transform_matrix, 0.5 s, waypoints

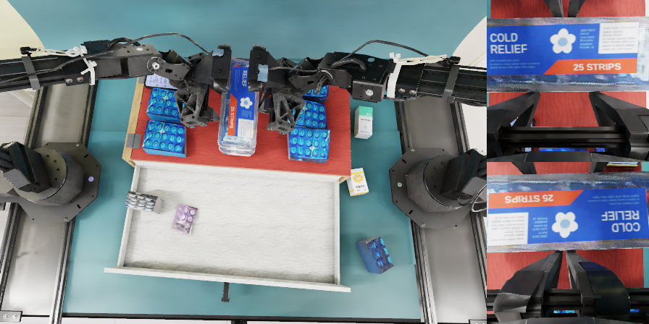R 152 -36 156, 6 51 -86, 100 -8 2, 0. L 159 63 155, -1 -52 -86, -100 5 -2, 63. Camera -163 5 806, 28 0 -96, 2 -100 1
right matrix: 0.061 0.996 0.058 0.152 0.854 -0.082 0.514 -0.036 0.517 0.019 -0.856 0.156; gripper: 0.000
left matrix: -0.055 -0.998 -0.007 0.159 -0.854 0.051 -0.517 0.063 0.517 -0.023 -0.856 0.155; gripper: 0.063

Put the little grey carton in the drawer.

right matrix: 0.037 0.999 0.035 0.145 0.860 -0.049 0.508 -0.059 0.509 0.012 -0.861 0.177; gripper: 0.013
left matrix: -0.063 -0.998 -0.023 0.144 -0.854 0.066 -0.517 0.081 0.517 -0.013 -0.856 0.179; gripper: 0.064
